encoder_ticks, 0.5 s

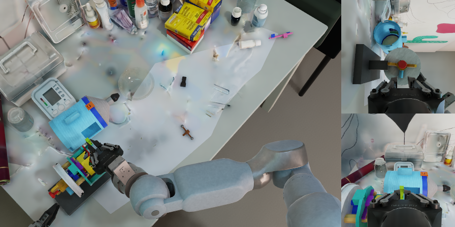R joints -39 67 -37 108 62 -22 65, 534 9 145, 86 13 -50, 15 -99 0, 9. L joints 12 -31 90 -69 -135 23 70, 440 185 121, 38 -92 -2, 1 -1 100, 25. Camera 126 24 1280, 28 -21 -94, -59 -81 0
1603,2806,1630,3271,2752,1798,2790,9,2181,1699,3074,1260,513,2306,2850,25

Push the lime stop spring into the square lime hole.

1596,2805,1624,3261,2741,1810,2781,0,2181,1699,3074,1260,513,2306,2850,26
